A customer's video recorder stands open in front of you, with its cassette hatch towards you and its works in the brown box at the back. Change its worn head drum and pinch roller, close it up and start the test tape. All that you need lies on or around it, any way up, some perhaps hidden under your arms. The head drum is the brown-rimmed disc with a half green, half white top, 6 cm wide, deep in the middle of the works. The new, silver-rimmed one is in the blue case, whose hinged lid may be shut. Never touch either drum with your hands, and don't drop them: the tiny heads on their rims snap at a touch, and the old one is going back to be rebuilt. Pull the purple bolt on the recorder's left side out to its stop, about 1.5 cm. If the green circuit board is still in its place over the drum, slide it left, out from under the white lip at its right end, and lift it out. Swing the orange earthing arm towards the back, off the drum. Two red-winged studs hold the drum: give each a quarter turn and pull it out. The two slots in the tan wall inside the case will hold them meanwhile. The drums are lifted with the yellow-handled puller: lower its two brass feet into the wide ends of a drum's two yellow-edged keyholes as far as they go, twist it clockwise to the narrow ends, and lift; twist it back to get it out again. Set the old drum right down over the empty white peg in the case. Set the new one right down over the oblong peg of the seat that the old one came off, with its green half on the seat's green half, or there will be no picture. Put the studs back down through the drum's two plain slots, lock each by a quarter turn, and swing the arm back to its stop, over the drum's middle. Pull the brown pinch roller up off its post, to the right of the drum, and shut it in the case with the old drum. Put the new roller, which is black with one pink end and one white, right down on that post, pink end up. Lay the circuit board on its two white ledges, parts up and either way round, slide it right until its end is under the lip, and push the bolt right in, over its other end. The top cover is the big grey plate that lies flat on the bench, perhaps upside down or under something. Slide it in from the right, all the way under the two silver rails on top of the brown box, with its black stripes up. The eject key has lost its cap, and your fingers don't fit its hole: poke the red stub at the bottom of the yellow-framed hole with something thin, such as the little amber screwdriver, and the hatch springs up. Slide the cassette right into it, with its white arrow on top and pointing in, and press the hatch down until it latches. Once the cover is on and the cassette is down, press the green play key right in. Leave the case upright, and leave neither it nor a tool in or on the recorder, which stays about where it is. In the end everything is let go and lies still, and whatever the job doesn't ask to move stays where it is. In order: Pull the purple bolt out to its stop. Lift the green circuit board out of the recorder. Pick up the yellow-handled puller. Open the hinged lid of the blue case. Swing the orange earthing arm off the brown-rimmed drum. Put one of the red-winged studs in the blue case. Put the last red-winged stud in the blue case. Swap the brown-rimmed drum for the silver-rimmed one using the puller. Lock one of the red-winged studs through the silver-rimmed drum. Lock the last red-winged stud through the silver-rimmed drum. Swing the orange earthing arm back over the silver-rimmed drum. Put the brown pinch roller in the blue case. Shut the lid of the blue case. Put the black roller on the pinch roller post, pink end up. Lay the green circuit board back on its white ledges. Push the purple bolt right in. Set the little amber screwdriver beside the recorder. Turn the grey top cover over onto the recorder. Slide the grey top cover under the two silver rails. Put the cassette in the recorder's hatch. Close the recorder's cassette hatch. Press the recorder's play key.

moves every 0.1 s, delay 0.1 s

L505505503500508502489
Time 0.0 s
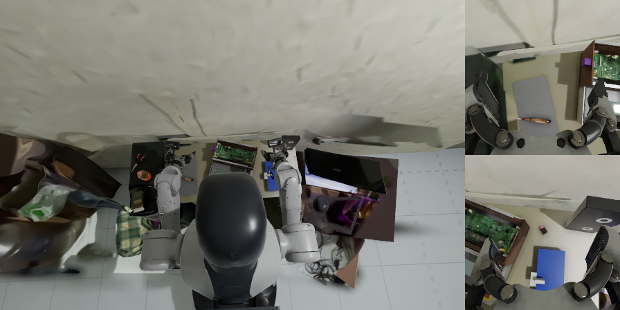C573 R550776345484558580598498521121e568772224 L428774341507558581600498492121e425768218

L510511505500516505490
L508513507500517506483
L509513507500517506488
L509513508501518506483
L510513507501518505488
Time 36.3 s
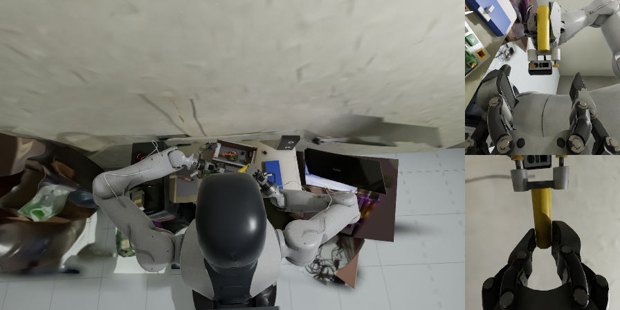C573 R514762315430464562522407471021e613731262 L491760308594530484524408469074e383695275

R498500498e501508491 L502500498
R502502500 L501499498
hold
hold
hold
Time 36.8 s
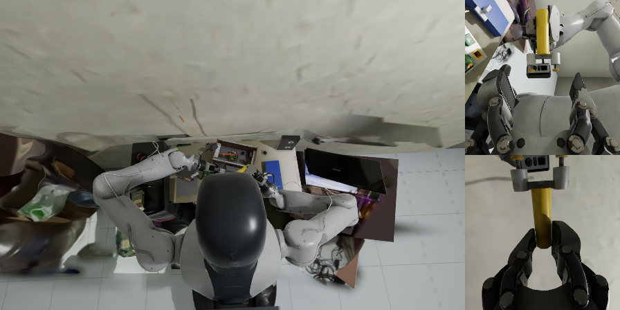C573 R513762314430463562523407471021e613733260 L491760307594529484523407470074e384696275

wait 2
L510503499
L517505498
L515505496499501501500
L512505497
L512504498
L511504499
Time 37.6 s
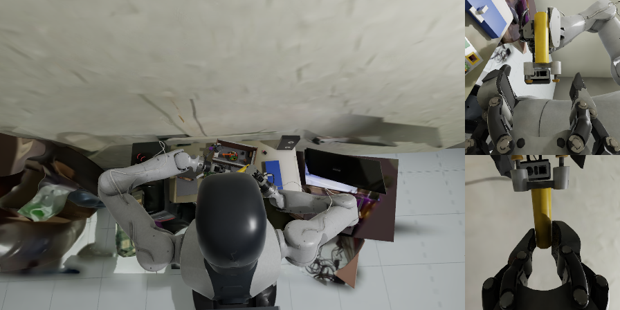C573 R513762314430463562523407471021e613733260 L498762306594529483523407471074e387697278

L508503499
L506503500
L506503500
L506503500
L506503500
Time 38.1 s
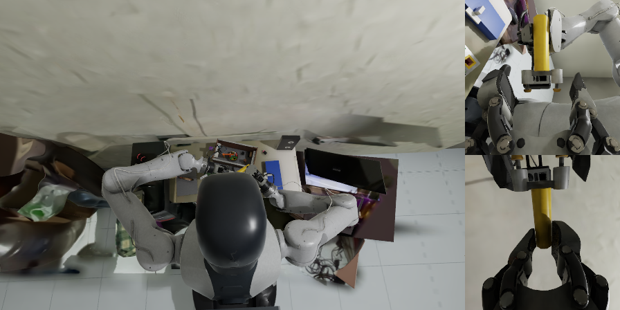C573 R513762314430463562523407471021e613733260 L502763305594529483523407471074e389698280

L505502500
L503501500499500500460
L501501501499500500460e499505499
L500501501500500500460
L500500501500500500460
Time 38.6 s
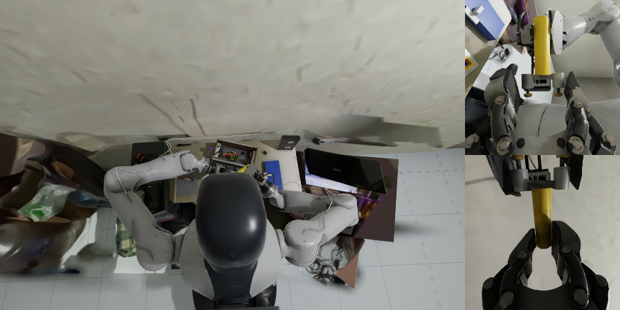C573 R513762315430463562523407471021e613733260 L503764305594529483523407471059e390699280

L500500501500500500460
L500500500500500500460
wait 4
R500500500501500500526
R500500500501500500526
R500500500500501500521
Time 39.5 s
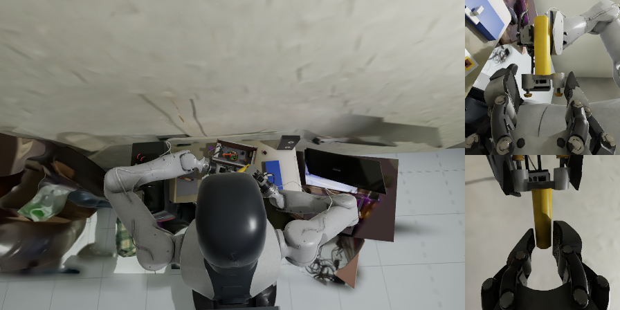C573 R513762314430463561523407470032e613733260 L503764305594529483523407471059e390700280

R500500500500501501505
hold
hold
hold
R509504493
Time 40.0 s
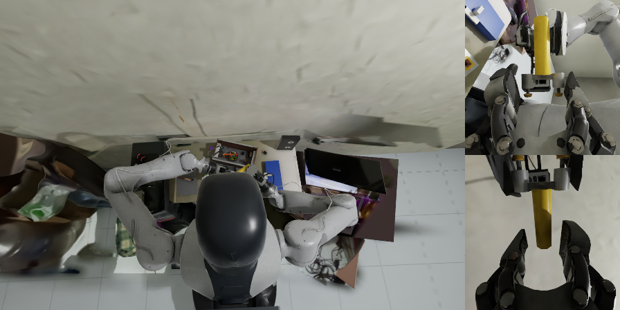C573 R513762314431463562523407470045e613734259 L503764305594529483523407471059e390700280

R516509486
R519512486
R512508492
R512507494e506513457
R512507493e503516451
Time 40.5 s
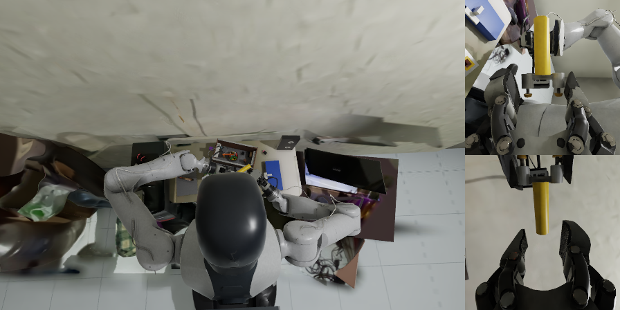C573 R518764309430462561523408469045e616736249 L503764305594529483523407471059e389700280

R515509492
R513509493
R508506494
R507505496
R506504496
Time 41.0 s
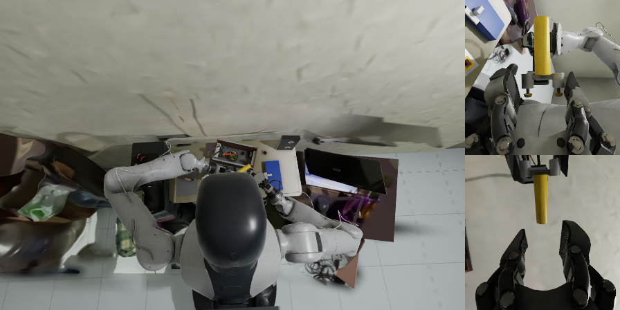C573 R522767306430462561523408469045e615742231 L503764305594529483523407471059e389700280

R506503496
R505503496
R503502498
R502502500
hold
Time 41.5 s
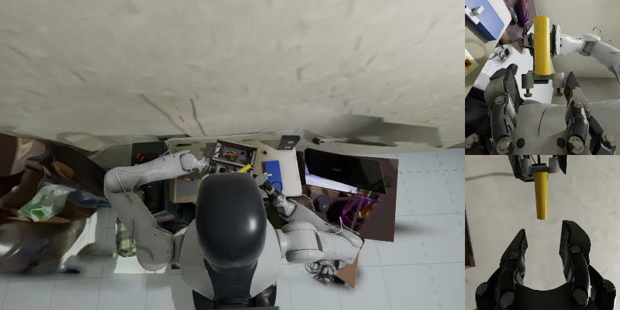C573 R524768304431462562523408470045e614744224 L503764305594529483523407471059e389700280

hold
hold
hold
R501506508495501498500 L486502505503499505490
R501513516490502496500 L471504510505499509490
R500513518490501495500 L465503514505498511490
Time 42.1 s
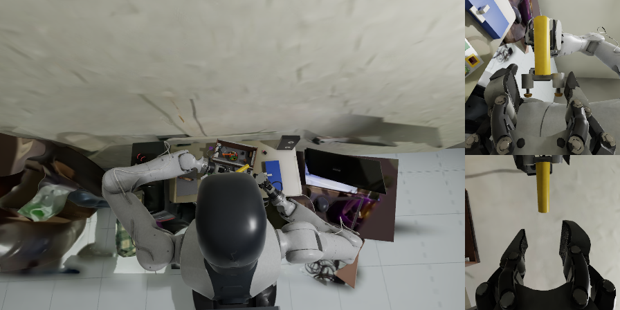C573 R525770307431467565521406475045e614744224 L500765306593533484527409469059e388699279

R499508511494501497500 L477502509503498507490
R500508512493501497500e499501496 L477501508504499507490e488495488
R500513516490502496500e499501497 L470504509505499510490
R501512519490503496500 L466501514506498510490
R499507512493501497500 L478500509504499506490
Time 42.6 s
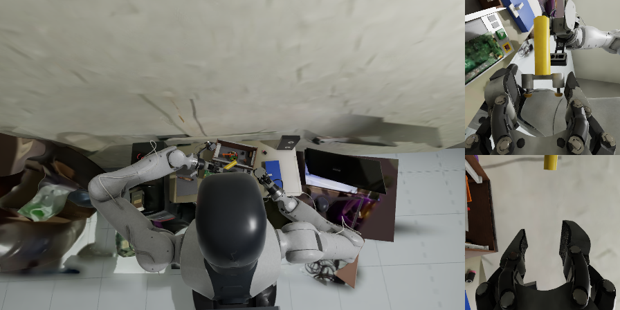C573 R525777315432484571514401491045e615743225 L484767312586550490543418464059e381693272

R500506512494501497494 L477502508504499507490
R501512514491502496494 L470504509505498510490
R501513517490502496500 L465503513505498510490
R500508512493501497500 L477501508503499507490e492500489
R501507510493501497500 L476502510504498508490e491501488
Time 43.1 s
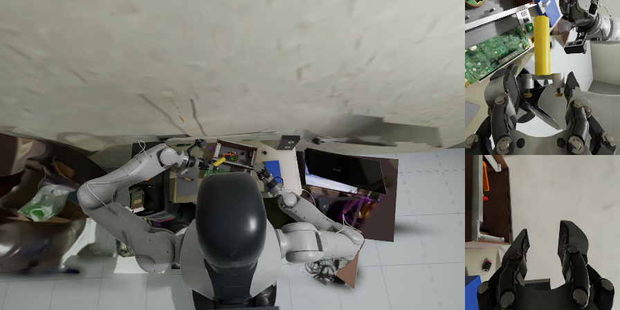C573 R525783322434500575507400507040e615742228 L470769316578563496556428459059e377689266

R502511511491502496500 L471502511505498509490
R503512513490503495500 L466503512505498510490
R502507509494502497500 L477501509504499506490
R503506508494501497500 L476502509504498507490
R505512509490502496500 L469503511505498510490
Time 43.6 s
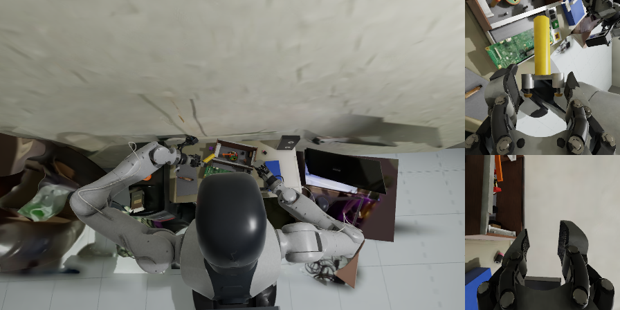C573 R526790327437516576502402522040e615742230 L456771321568574503567440456059e373689261

R505511510490502496500 L465503512505498510490
R503506507494501497500 L477502509504499507490e495503492
R504507507494502497494 L476502509504498507490e495504491
R505512507491502496494 L471502511505498509490
R505512508490502495500 L465504512505498510490
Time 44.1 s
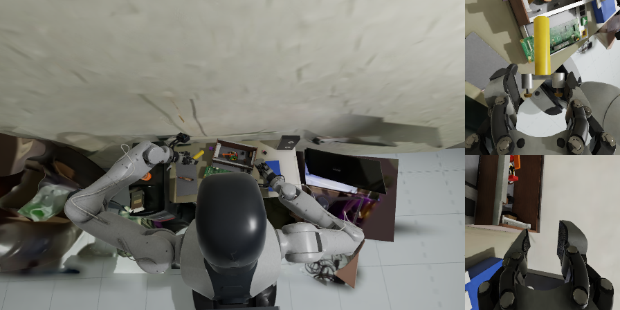C573 R529796330441533574496408538036e615742232 L442772326555583512577456454059e371688256

R503506507494502497500 L476501509504499507490
R503504505494502498500 L475502509503498507490
R505509504490502496500 L470503511505498509490
R506509505490502495500 L464504513506497511490
R503504505494502497500 L476502509503498507490
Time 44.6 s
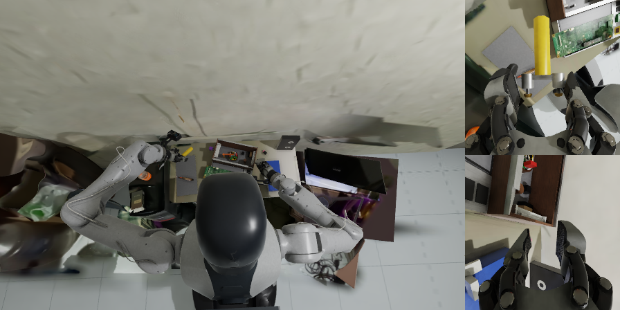C573 R532803332447550569492416554034e615742235 L427774331540589520584473453059e369688253

R505507502491502497500 L491500504e498504497
R509513500485503494500 L498499501e499505498
R512511501484504493495
R511509500485504494495
R512508497484504493495
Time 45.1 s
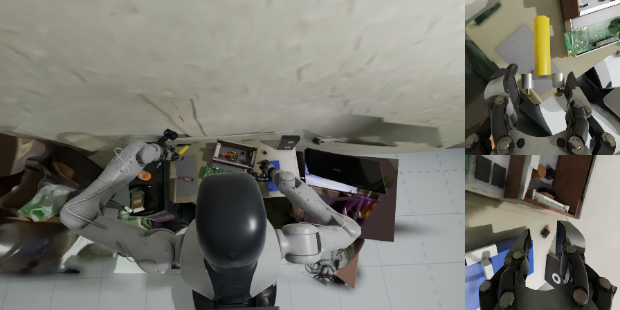C573 R536809332457570556488433574031e613744238 L423774333536590522585477454059e369689252

R513508495484504493500
R512504495485504494500
R513503493484504493500
R512500491484504493500
R512497490484504494500
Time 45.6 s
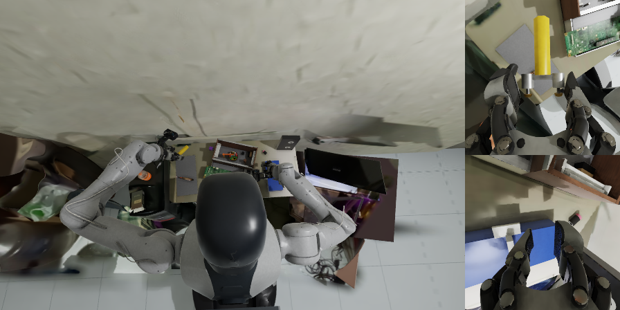C573 R544814326471590533487463592028e610746244 L423774333536591522586477453059e369689252

R511496490485503494500e502489522
R510495492488503495500e506483524
R513495495491502494500
R509497499496501496500
R505498498496500498500
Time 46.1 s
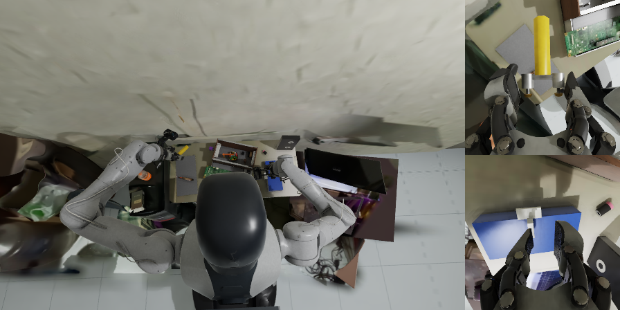C573 R548813321480597512490486599028e610743252 L423774333536591522586477454059e369689252

R505499494494501498500e505486512
R506498497495501497500e506483514
R509497498496501496500
R508498498496501497500
R506499496495501497500
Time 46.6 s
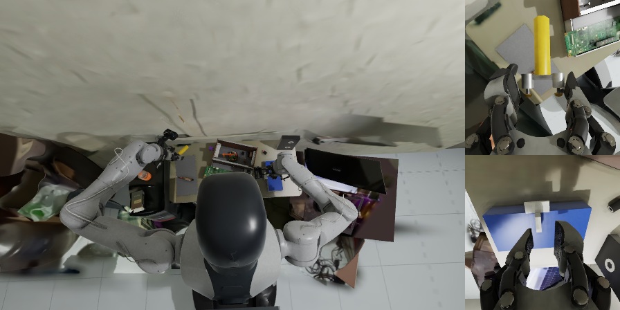C573 R550813318484599502492496600028e611739257 L422774333536591522586477454059e369689252

R505499498497501498500e503487510
Re504487508
R505498502
R502499501
hold
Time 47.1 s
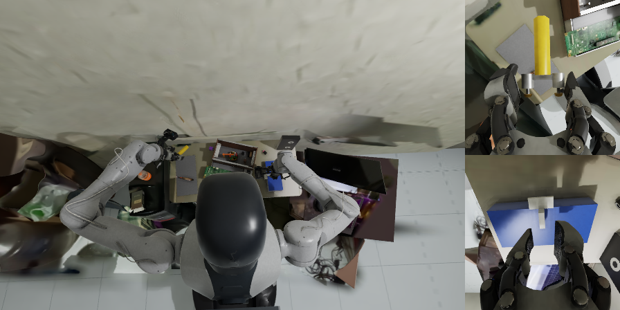C573 R551812317486599499493500600028e612736259 L422774333536591522586477454059e369689252

hold
R500506500
R500511500499499501500
R499513498
R499511498
R498509498e501495503
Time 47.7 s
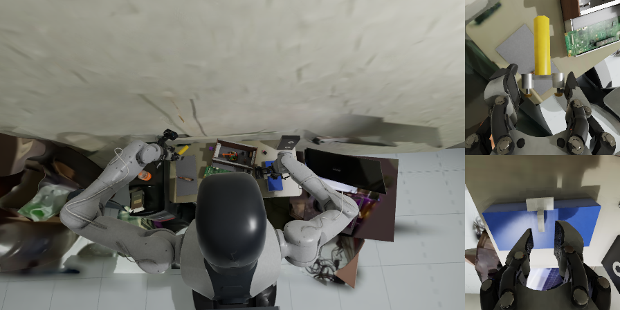C573 R552816317485599499492500600028e611737259 L422774333536591522586477454059e369689252

R499508498500500501500e502493504
R502506501
R502506501
R500506500
R498506499
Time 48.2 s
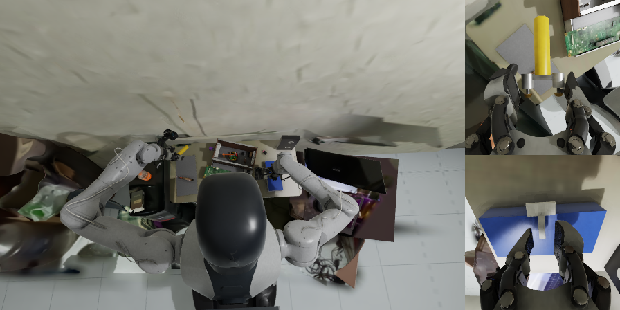C573 R551819317484599499492500600028e611736260 L422774333536591522586477454059e369689252

R498504498499499500495e500496504
R499502499499499500495e501495504
R501499501500500500492
R501499501501501500492
R500500500500500500492
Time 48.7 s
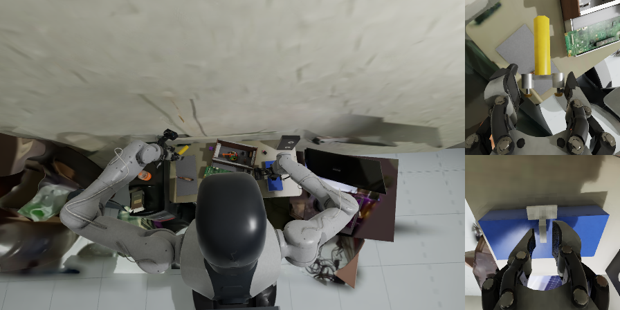C573 R551820317484599498492500600020e611735261 L422774333536591522586477454059e369689252

R500501499500500500492
R500501500500500500493
R499500500500500500494
R500500500500500500495
R500500500500500500495
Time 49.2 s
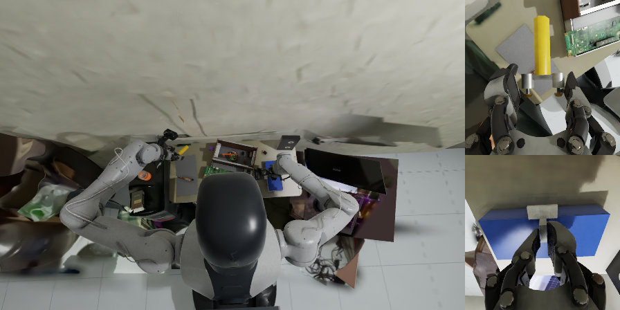C573 R551820317484599498492501600009e611735261 L422774333536591522586477454059e369689252

R500500500500500500495
R500500500500500500495
R500500500500500500506
hold
hold
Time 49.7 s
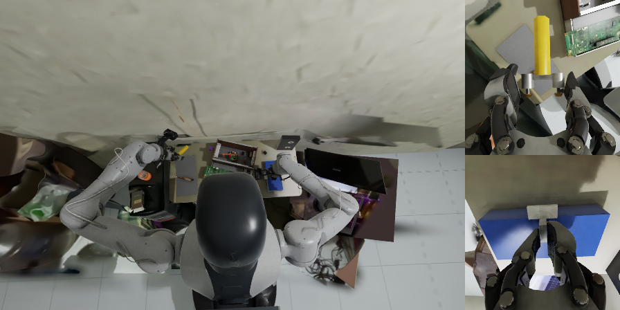C573 R551820317484599498492501600009e611735261 L422774333536591522586477454059e369689252

hold
R501495500499500508500
R503490500499500516500
R510488502499501518500
R513488502498501517500
